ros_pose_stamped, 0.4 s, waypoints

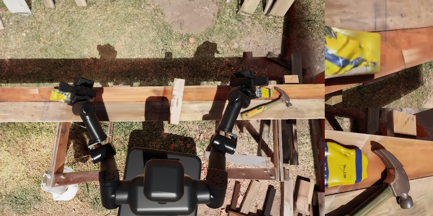R 550 -573 51, -1 -72 -69, -100 2 -1, 87. L 512 547 71, 11 70 -70, 99 -15 0, 105. Camera 149 5 1471, 20 0 -98, 0 -100 0
right_pose: {position: {x: 0.5500, y: -0.5726, z: 0.0508}, orientation: {x: 0.642, y: -0.659, z: 0.277, w: 0.279}}
right_gripper: {position: 0.0870}
left_pose: {position: {x: 0.5120, y: 0.5472, z: 0.0709}, orientation: {x: -0.701, y: -0.600, z: -0.292, w: 0.250}}
left_gripper: {position: 0.1046}

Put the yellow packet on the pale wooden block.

right_pose: {position: {x: 0.5469, y: -0.6207, z: 0.0179}, orientation: {x: 0.662, y: -0.645, z: 0.274, w: 0.265}}
right_gripper: {position: 0.0883}
left_pose: {position: {x: 0.5117, y: 0.5470, z: 0.0708}, orientation: {x: -0.702, y: -0.600, z: -0.292, w: 0.250}}
left_gripper: {position: 0.1045}
